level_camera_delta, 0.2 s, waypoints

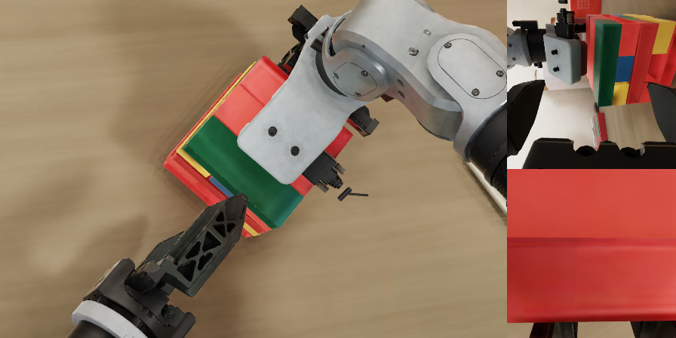R 246 666 179, 5 100 6, -77 0 64, 27. L 155 606 64, 63 21 75, -13 98 -16, 82. Camera 703, 29 94 16, 96 -29 0

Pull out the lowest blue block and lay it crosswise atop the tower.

R506500508501500498497 L500500500500499500501
